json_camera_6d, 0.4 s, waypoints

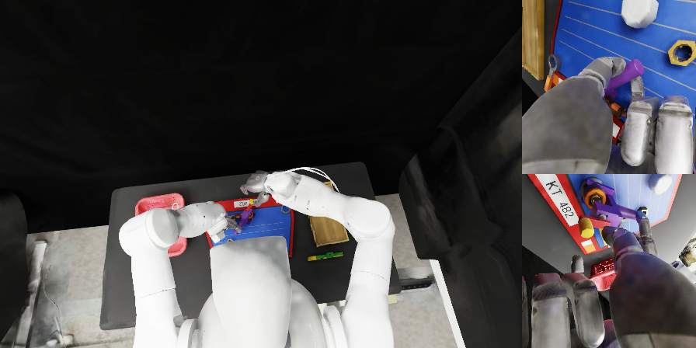R -35 95 1210, -13 51 85, 59 73 -34, 41, tips -52 -69 198, -49 -121 198, -26 -77 96, -8 -80 90, 10 -87 79. L -97 235 1259, 61 63 48, -60 -3 80, 15, tips -44 84 191, -44 108 192, -25 79 99, -6 81 93, 14 87 83. Camera 1295, -1 -43 -90
{"right": {"position": [-0.035, 0.095, 1.210], "rotation": [0.793, -0.461, 0.398, 0.595, 0.727, -0.343], "gripper": 0.041, "thumb": [-0.052, -0.069, 0.198], "index": [-0.049, -0.121, 0.198], "middle": [-0.026, -0.077, 0.096], "ring": [-0.008, -0.080, 0.090], "little": [0.010, -0.087, 0.079]}, "left": {"position": [-0.097, 0.235, 1.259], "rotation": [-0.519, 0.772, -0.366, -0.601, -0.025, 0.799], "gripper": 0.015, "thumb": [-0.044, 0.084, 0.191], "index": [-0.044, 0.108, 0.192], "middle": [-0.025, 0.079, 0.099], "ring": [-0.006, 0.081, 0.093], "little": [0.014, 0.087, 0.083]}}

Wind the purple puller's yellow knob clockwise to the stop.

{"right": {"position": [-0.037, 0.109, 1.236], "rotation": [0.791, -0.461, 0.401, 0.595, 0.732, -0.333], "gripper": 0.040, "thumb": [-0.053, -0.068, 0.198], "index": [-0.049, -0.121, 0.198], "middle": [-0.026, -0.077, 0.096], "ring": [-0.008, -0.080, 0.090], "little": [0.010, -0.087, 0.079]}, "left": {"position": [-0.097, 0.235, 1.259], "rotation": [-0.520, 0.772, -0.365, -0.600, -0.026, 0.799], "gripper": 0.000, "thumb": [-0.044, 0.083, 0.191], "index": [-0.044, 0.108, 0.192], "middle": [-0.025, 0.079, 0.099], "ring": [-0.006, 0.081, 0.093], "little": [0.014, 0.087, 0.083]}}
